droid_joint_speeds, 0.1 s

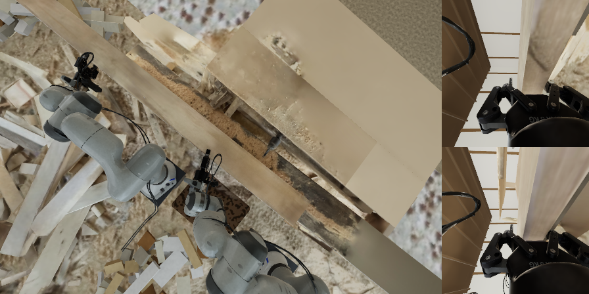R joints 88 53 -1 -106 -112 100 72, 252 258 37, 92 38 -3, -3 -1 -100, 76. L joints 88 70 1 -73 -107 102 54, 249 1147 37, 94 33 -1, -1 -2 -100, 76. Camera 196 127 1094, 11 9 -99, 63 -78 0

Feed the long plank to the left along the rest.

[0.00, 0.02, -0.02, 0.03, -0.07, 0.04, -0.05, 0.15, 0.00, 0.07, 0.01, 0.12, 0.00, 0.02, -0.05, 0.14]
